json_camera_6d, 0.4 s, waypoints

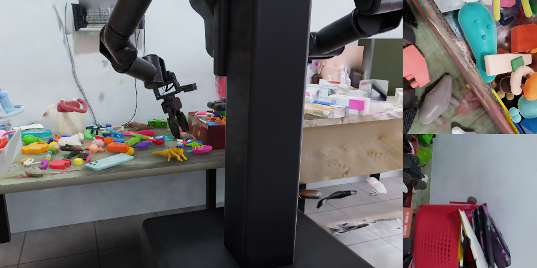R 226 -257 1438, -43 5 90, 90 -10 43, 82. L -77 9 1529, 33 94 14, -30 24 -92, 58. Camera 405, 0 -97 -26
{"right": {"position": [0.226, -0.257, 1.438], "rotation": [-0.113, -0.994, 0.004, 0.897, -0.101, 0.431], "gripper": 0.082}, "left": {"position": [-0.077, 0.009, 1.529], "rotation": [0.897, -0.258, -0.358, -0.298, 0.243, -0.923], "gripper": 0.058}}

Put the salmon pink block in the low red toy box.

{"right": {"position": [0.226, -0.257, 1.438], "rotation": [-0.113, -0.994, 0.004, 0.897, -0.101, 0.431], "gripper": 0.082}, "left": {"position": [-0.076, 0.009, 1.528], "rotation": [0.897, -0.259, -0.358, -0.299, 0.241, -0.923], "gripper": 0.045}}
